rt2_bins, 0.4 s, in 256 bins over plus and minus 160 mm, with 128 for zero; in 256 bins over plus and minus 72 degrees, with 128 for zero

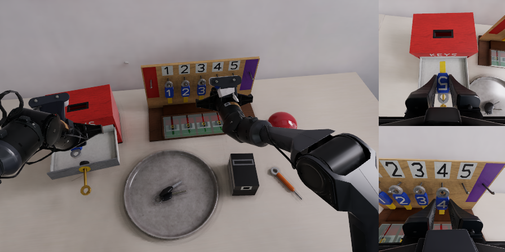R 588 -138 118, 93 0 -36, 0 -100 0, 27. L 422 269 155, 49 7 -87, 15 -99 0, 27. Camera 14 24 698, 61 -7 -79, -12 -99 0

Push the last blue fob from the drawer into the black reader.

0 136 128 128 128 128 128 255 128 128 128 128 128 128 255
